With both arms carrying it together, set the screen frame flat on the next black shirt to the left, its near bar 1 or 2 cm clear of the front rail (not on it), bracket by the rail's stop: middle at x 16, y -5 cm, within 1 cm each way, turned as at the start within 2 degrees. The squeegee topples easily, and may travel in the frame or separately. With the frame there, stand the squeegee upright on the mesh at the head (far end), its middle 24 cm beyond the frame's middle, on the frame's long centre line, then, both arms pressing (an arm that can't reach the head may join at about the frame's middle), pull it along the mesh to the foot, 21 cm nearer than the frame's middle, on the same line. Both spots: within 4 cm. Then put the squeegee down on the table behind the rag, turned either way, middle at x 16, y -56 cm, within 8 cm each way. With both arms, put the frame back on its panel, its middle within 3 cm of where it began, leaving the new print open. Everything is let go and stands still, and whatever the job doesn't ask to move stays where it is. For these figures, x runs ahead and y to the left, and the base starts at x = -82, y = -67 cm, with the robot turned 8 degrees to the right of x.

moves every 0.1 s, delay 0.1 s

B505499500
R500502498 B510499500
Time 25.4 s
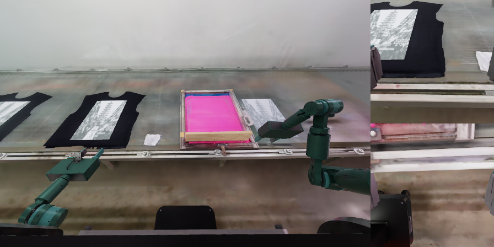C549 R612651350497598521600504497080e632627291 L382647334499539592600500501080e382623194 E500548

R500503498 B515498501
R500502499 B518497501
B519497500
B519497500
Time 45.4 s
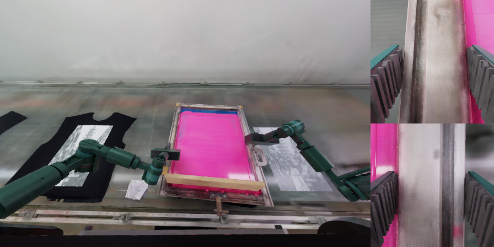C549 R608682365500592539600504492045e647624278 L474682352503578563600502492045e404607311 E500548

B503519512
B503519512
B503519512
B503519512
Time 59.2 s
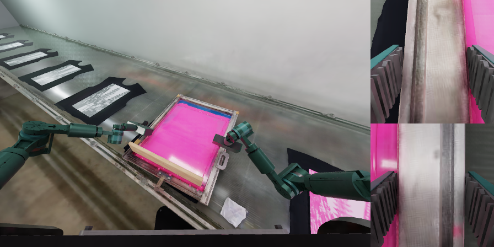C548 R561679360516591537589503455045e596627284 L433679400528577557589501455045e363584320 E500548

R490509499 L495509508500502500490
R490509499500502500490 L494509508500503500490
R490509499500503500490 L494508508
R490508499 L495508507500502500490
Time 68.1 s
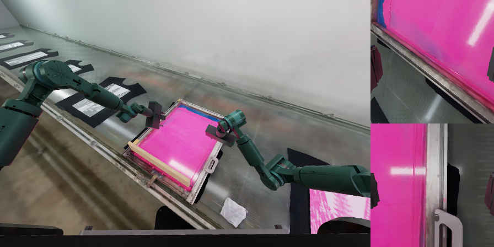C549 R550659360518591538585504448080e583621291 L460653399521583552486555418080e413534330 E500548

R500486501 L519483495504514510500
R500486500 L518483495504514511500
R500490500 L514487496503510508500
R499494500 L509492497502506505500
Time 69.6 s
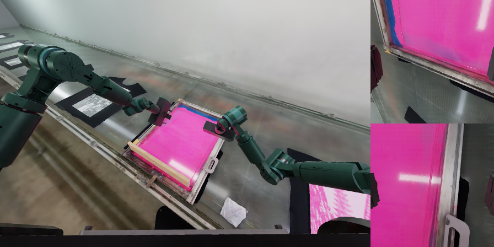C549 R544648365514585550591508460080e584619295 L469645397518583553457555428080e430525322 E500548

R464481506517481497500e515497508
R458482499517478497500e516496510
R455485491516476498500e517496510
R454489482515475498500e519495510
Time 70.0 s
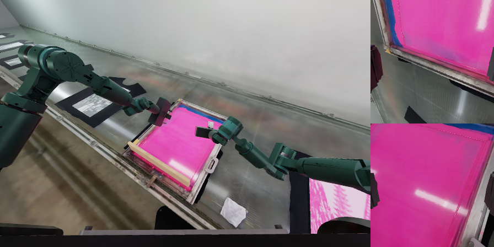C549 R527640366498569572599511492080e590617299 L469645397518583553457555428080e430525322 E500548

R455495471513474498500e520494511
R457502460512472498500e521494511
R463509452509472498500e522493510
R471515445507472497500e521492511
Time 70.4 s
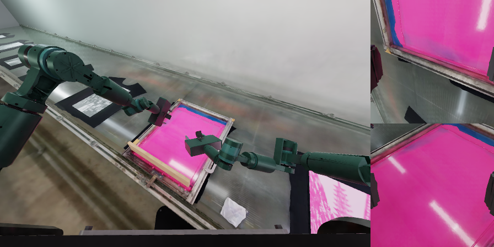C549 R508639351468555577594507534080e598615303 L469645397518583553457555428080e430525322 E500548

R479520441505473497500e520491511
R487523440502475497500e518492509
R496525441500478496500e517492508
R503525443499480496500e515492508
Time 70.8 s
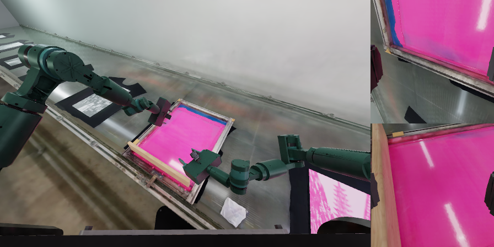C549 R499648326442553562573500568080e606611307 L469645397518583553457555428080e430525322 E500548

R507522451499483497500e514492507
R509518461498486497500e511493506
R508514470498490498500e508495504
R506508483499495499500e504498502
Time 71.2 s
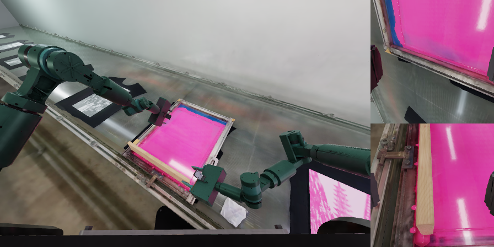C549 R502657305431558544554499584080e612608310 L469645397518583553457555428080e430525322 E500548

R502503495e501499501
hold
hold
hold
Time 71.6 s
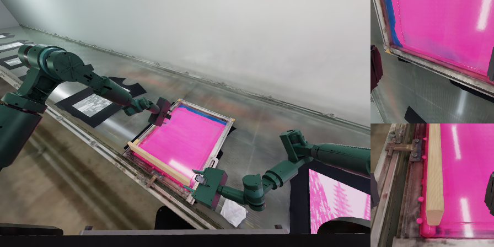C549 R503658303431558543552499585080e612608310 L469645397518583553457555428080e430525322 E500548

hold
R496504502e497501499
R485516508e491504497
R474530516e484507494
R469539520e479509492
R471540520e478509491
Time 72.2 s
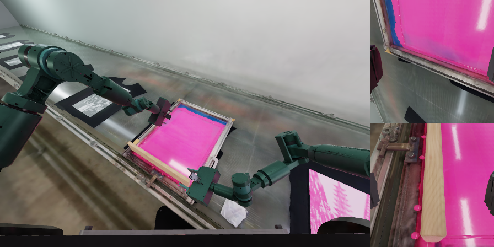C549 R494670309431558543552499585080e607610309 L469645397518583553457555428080e430525322 E500548

R477534516e481507492
R486522509e487505494
R494508503e495502497
R499502501
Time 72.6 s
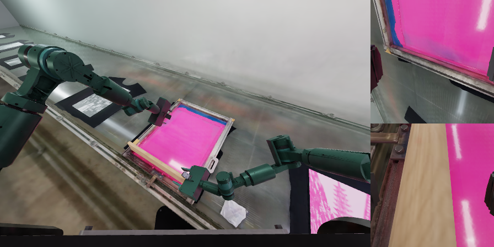C549 R487679314431558543552499585080e601612307 L469645397518583553457555428080e430525322 E500548

hold
hold
hold
R500500500500500500460
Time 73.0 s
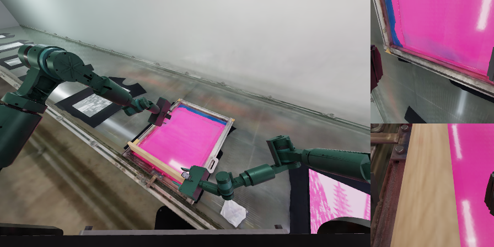C549 R487679314431558543552499585080e601612306 L469645397518583553457555428080e430525322 E500548

R500500500500500500460
R500500500500500500460
R500500500500500500460
R500500500500500500460
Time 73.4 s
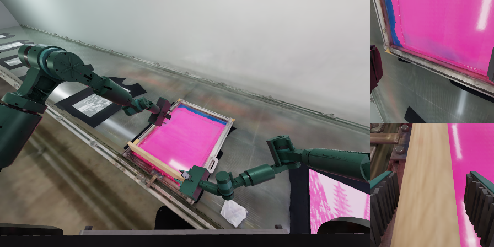C549 R487679314431558543552499585042e601612306 L469645397518583553457555428080e430525322 E500548

R500500500500500500464
R500500500500500500475
R500500500501499500478
R500500500500500500478
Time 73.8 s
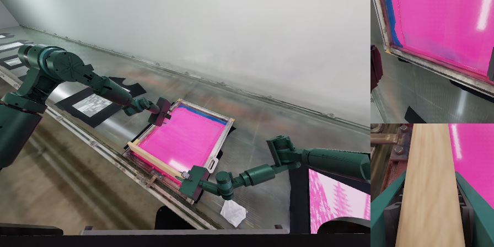C549 R487679314431558543552499585022e601612306 L469645397518583553457555428080e430525322 E500548

R500500500500500500478
hold
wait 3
R500497500
R500494500
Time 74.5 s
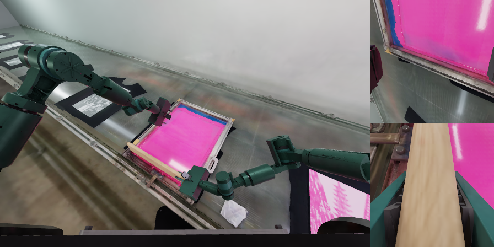C549 R487679314431558543552499586022e602612307 L469645397518583553457555428080e430525322 E500548

R504491505
R508488509
R512485515
R514483518501500501490
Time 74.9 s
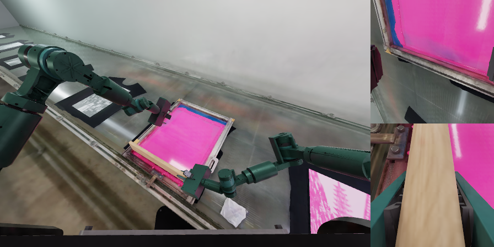C549 R491677316432559543552499585022e604610309 L469645397518583553457555428080e430525322 E500548

R511486514
R508490510
R503494505
R500498502
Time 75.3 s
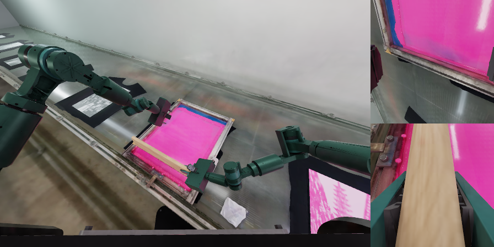C549 R495672321431558543552499585022e609605313 L469645397518583553457555428080e430525322 E500548

hold
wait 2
R504502511e505497502
R520508539502501499490e517487510
R541511573503504497490e529473517
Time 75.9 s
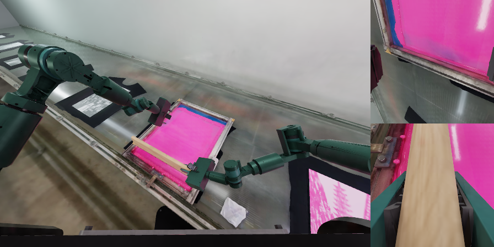C549 R497672327430558543551498586022e613601316 L469645397518583553457555428080e430525322 E500548

R557506595503505497490e537463520
R564496600503506498490e539460518
R559488586503506500490e533465512
R541488556502505500490e522477506
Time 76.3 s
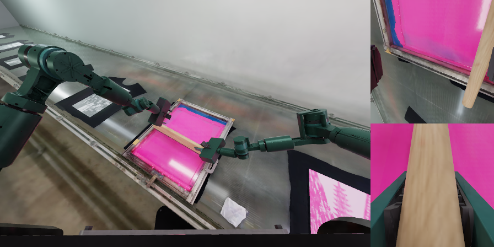C549 R519674362436558550558493581022e624590321 L469645397518583553457555428080e430525322 E500548

R517494522e509491502
R501499503
R499499500
hold
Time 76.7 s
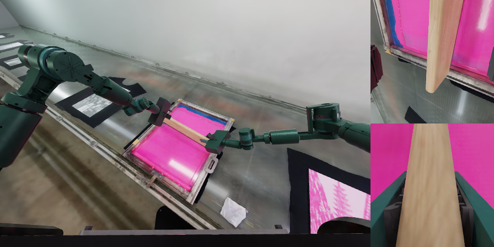C549 R526671372438558553560492580022e629585323 L469645397518583553457555428080e430525322 E500548

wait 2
R501501504e500501500
R505505514e498500501
R510508527501501500490e494499502
R514509538502503499490e491499503
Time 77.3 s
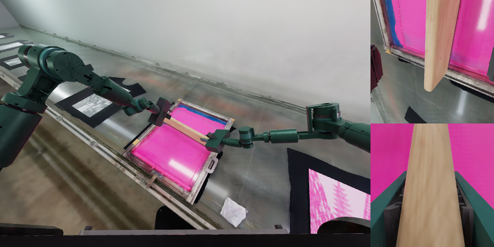C549 R528673378438557553560492579022e628585323 L469645397518583553457555428080e430525322 E500548

R519509546502503498490e489498504
R524508550502503498490e489497504
R527506551502503499490e488497504
R529503547501503499490e488497504
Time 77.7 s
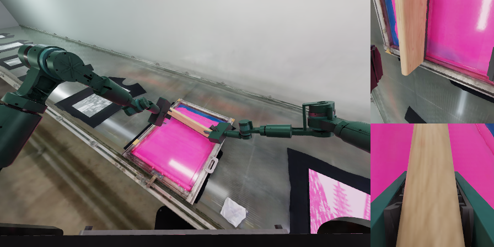C549 R538677399442557558564488576022e623584325 L469645397518583553457555428080e430525322 E500548

R529500542501503499490e489497504
R526498534502503499490e491498503
R520497524e493498502
R512498515e495498502
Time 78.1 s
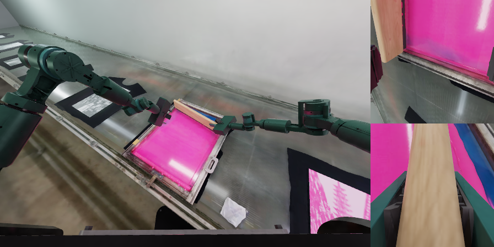C549 R550676413445557561566485573022e620583326 L469645397518583553457555428080e430525322 E500548

R504499506e498500501
hold
hold
hold
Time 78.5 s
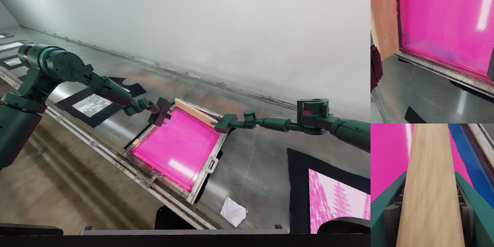C549 R550676415445557561566485574022e618583326 L469645397518583553457555428080e430525322 E500548

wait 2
R500502500
R500504500500501500490
R499504500
R499504500
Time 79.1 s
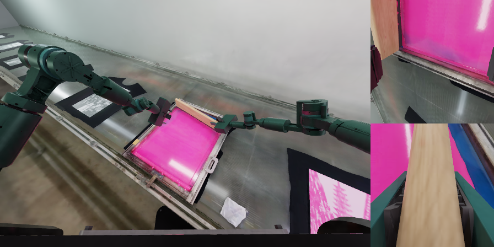C549 R550677415445557562567485573022e618584326 L469645397518583553457555428080e430525322 E500548

R499503500
R500502500
R500502500
R499503500
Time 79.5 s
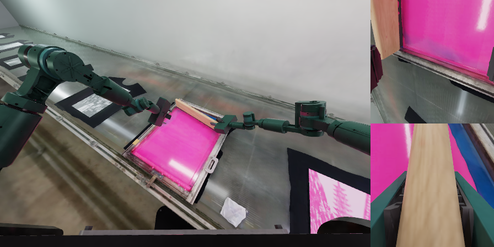C549 R550678415445557562567485573022e617585326 L469645397518583553457555428080e430525322 E500548

R499503500
R499503500
R500502499
R500502500
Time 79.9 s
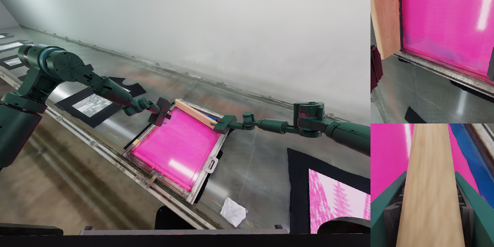C549 R550679415445557562567485573022e616586325 L469645397518583553457555428080e430525322 E500548

R500502500
R499502499
R500503499
R500503500
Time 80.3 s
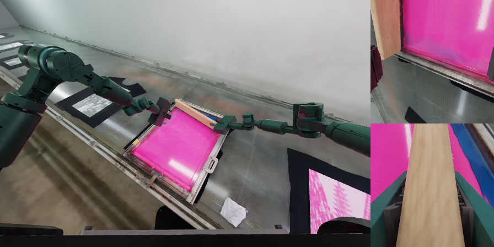C549 R549680415445556562567486573022e615587325 L469645397518583553457555428080e430525322 E500548

R500503500
R500502499
hold
hold
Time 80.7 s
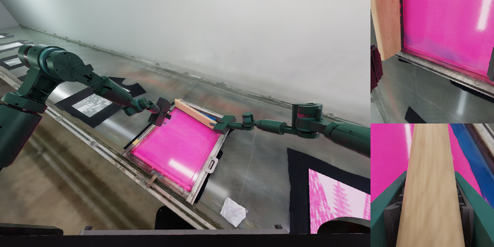C549 R549680415445556562567486573022e615587325 L469645397518583553457555428080e430525322 E500548

hold
R500501499500500500505
R500502499
R499502498
R498503497
R497502494500499499500 L500501500
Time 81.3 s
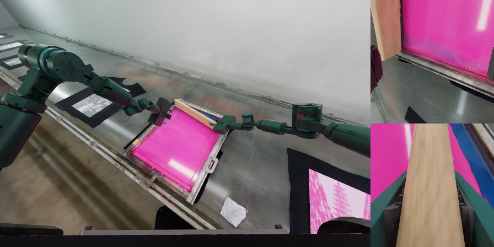C549 R549680415445556562567485573022e615587325 L469645397518583553457555428080e430526322 E500548

R496502492 L500502500
R496501492501499500500 L500503501
R496501491501498500500 L500504501
R496501489 L501504501
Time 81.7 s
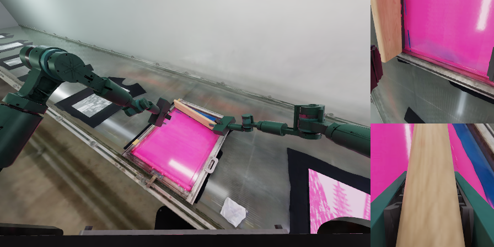C549 R547680413445556562566484574022e617588324 L469646397518583553457555428080e430526322 E500548

R495501490500499500500 L501505501
R495502490 L501505500
R495501490500498500500 L500505501
R495501490 L500505501
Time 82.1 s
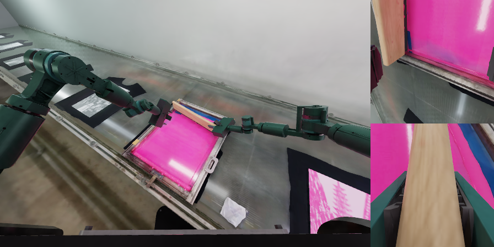C549 R545680409443555561564483575022e620588323 L469648397518583553458555428080e430528323 E500548

R495501490500498499500 L501506501
R495501490 L501506501
R495501489500498500500 L500507501
R494502489 L500507502
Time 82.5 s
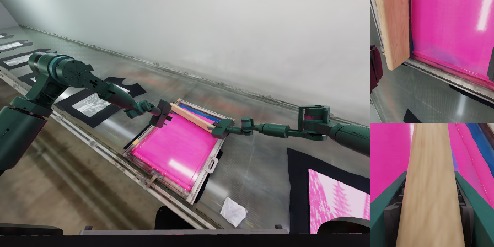C549 R543680405442556560562482576022e622588323 L470650398518583553458555428080e430531323 E500548

R495502490500499500500 L501507502
R495501490500498500500 L501507502
R495501489 L501508501
R494501489500499500500 L501508501
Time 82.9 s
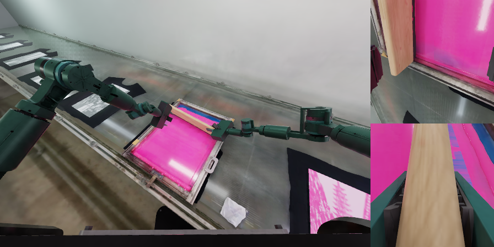C549 R541680401441555559560481578023e623589322 L470653399518583553457555428080e431534324 E500548

R494502490500498500500 L501508501
R494502490 L500508501
R494501490500499500500 L500509501
R494501489500498500500 L501509502
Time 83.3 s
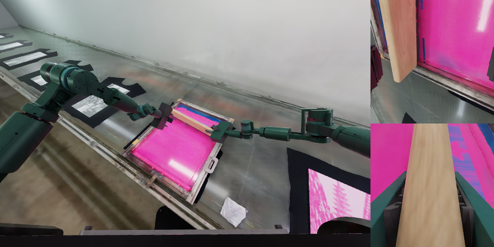C549 R538680397440555558558480579023e625590321 L470656400518583553457555428080e431537324 E500548

R495502489 L501509502
R495501490500499499500 L501509501
R494502489500498500500 L501509501
R494502489 L500509502
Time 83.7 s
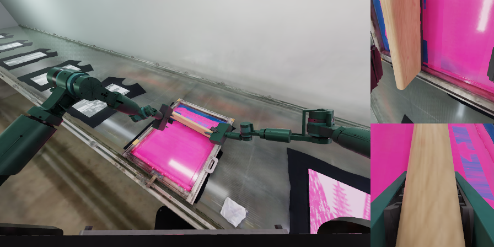C549 R536680394439555557556479580022e625591321 L471659400518583553457555428080e432541324 E500548

R494502489500499500500 L500510502
R494501489500499500500 L501510502
R494502489499498500500 L501510502
R494502489 L501510502
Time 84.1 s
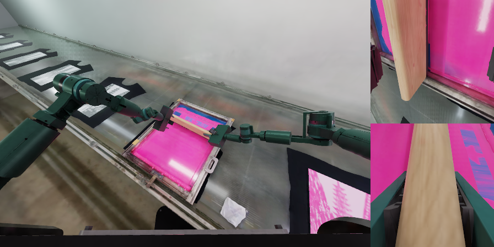C549 R534680390438555556554478581023e626592320 L471664402518583553457555428080e433546324 E500548

R494501490500499500500 L501511501
R494501489500498500500 L501511501
R495501489500498500500 L501511502
R496501493 L500506501
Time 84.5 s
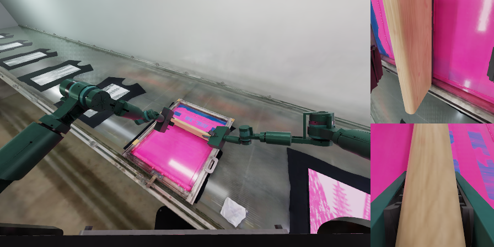C549 R532680386437555555552477582022e627593319 L471668403518583553457555428080e434551323 E500548

R497502493 L500506500
R496501492 L501508502500501500500
R497501493499499500500 L501506501
R497502493 L500506501
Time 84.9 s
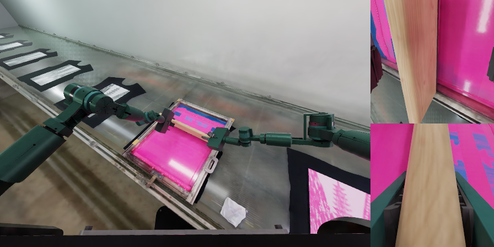C549 R530680384437555555551477583023e627593319 L472671403519583552457555428080e435555323 E500548

R496501493500499500500 L500506501
R496501493 L500507501
R497501495 L500505501
R498501496500499500500 L500504500500500500495
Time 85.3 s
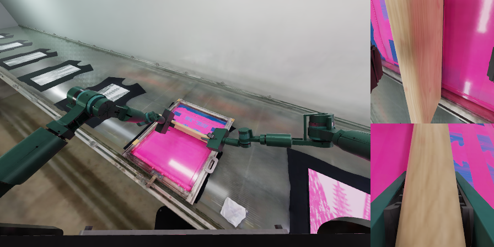C549 R529680382436555554550476583023e627594319 L472673404519583553457555429080e435557322 E500548

R498502495 L501504500500500500495
R497502494 L501505500500500500493
R497501495 L500505501500500500495
R498501495 L500504500
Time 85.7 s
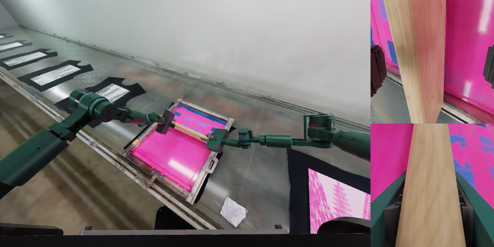C549 R529680381436555554549475583023e627594318 L472675404519583553456555429072e436560322 E500548

R498501495499499501500 L500503500500499500490
R498501495 L500503500500499500495
R498501496 L500503500500500500490
R498502497 L500503500500500500490
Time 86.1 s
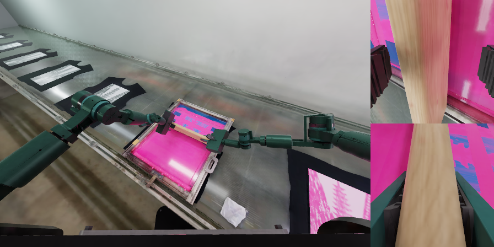C549 R528680379435554553549475584023e628594318 L472676404518583553457555429062e437562321 E500548

R498501497 L500503501500500500490
R498501496499499500500 L500502501500500500494
R498502496 L500502500
R498501496 L500503499
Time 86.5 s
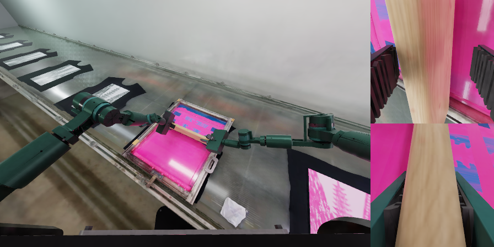C549 R527680379435555553548476584023e627594318 L472677405518583553457555429053e437563321 E500548

R498501497 L500502500
R498501497 L500502500500500500495
R499501497 L500502500500500500495
R498501496 L500503500
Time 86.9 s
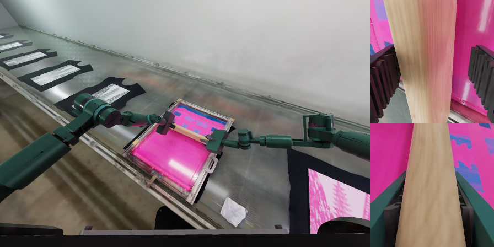C549 R527680378435555553548476584023e627594318 L472677405518583553457555429049e437564320 E500548

R498501496 L500503500
R499501497 L500502500
R499501498 L500501500500500500495
R499501498 L500501500500500500495
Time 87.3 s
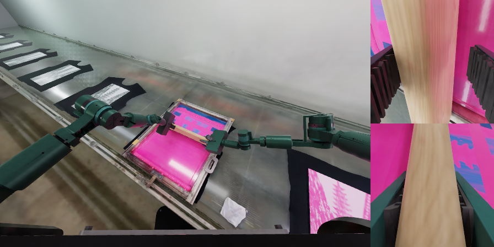C549 R527680378435555553548476584023e627594318 L473678405518583553456555429048e437565320 E500548

R499501498 L500500500500500500490
R500502498 L500500499500500500490
R500502498 L500500500500500500490
L499501500500500500490
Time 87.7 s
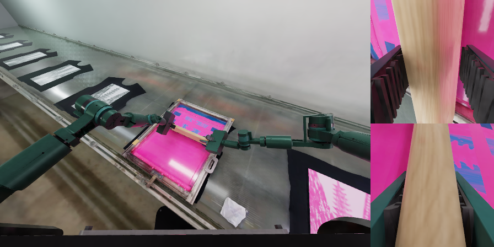C549 R527680377435555553548476584023e627594318 L473677406519582554457556429034e437565320 E500548

L500501499500500500490
L500500499500500500490
L499500499500500500495
L499501500500500500495
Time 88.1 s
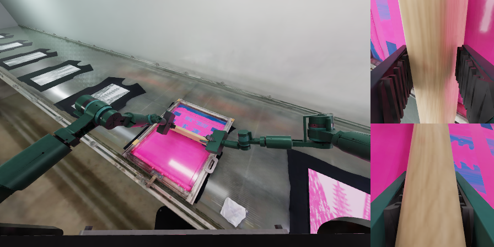C549 R526680377435555553547475585023e627594318 L473677406519582554457556429031e437565320 E500548

L499501500500500500495
L499501499500500500505
hold
hold
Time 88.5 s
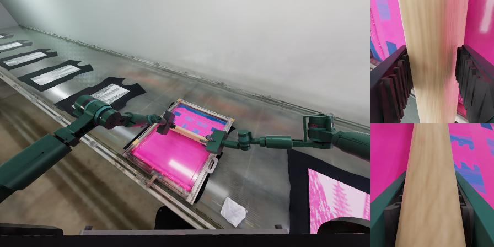C549 R527680377435555553547475585023e627594318 L473677406519582554457556429031e437565320 E500548

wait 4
R499501498500500500507 L499500499499500501507
R498501497 L498500498
R497501494 L497501495
R496501492498500501500 L496500494
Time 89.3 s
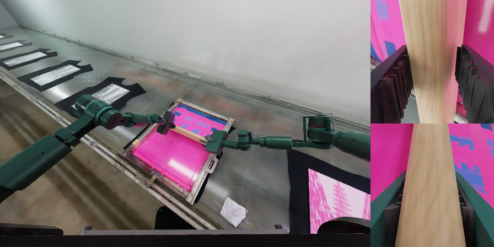C549 R526680376435555553547474584023e627595318 L473677405518583553457556429031e437564320 E500548

R495501491497500502500 L495500493
R494501489497501502500 L494500491499501501500
R493501489497501502500 L494500491
R493501489497501501500 L494500491499501501500
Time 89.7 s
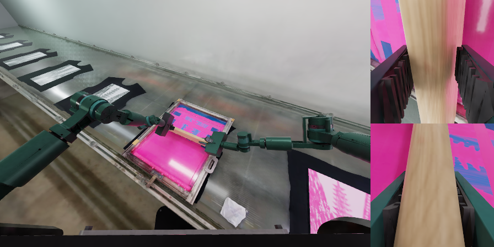C549 R524680373434555552546475585023e627596317 L471677402518583553456555429030e434560322 E500548

R493501489497501501500 L494500491
R493501488497501502500 L494500491499500501500
R494501489498501502500 L494500492
R494501490498501502500 L494500492499500500500
